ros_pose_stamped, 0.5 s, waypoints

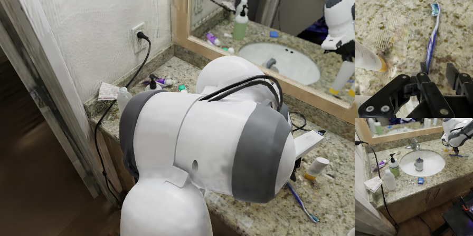R 509 -115 48, -17 -53 -83, -87 48 -13, 33. Camera 3 -1 813, 55 33 -76, 51 -86 -1
pose: {position: {x: 0.5092, y: -0.1146, z: 0.0477}, orientation: {x: 0.469, y: -0.834, z: 0.197, w: 0.212}}
gripper: {position: 0.0334}

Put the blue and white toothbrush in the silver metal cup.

pose: {position: {x: 0.5127, y: -0.1268, z: 0.0194}, orientation: {x: 0.479, y: -0.831, z: 0.194, w: 0.205}}
gripper: {position: 0.0328}
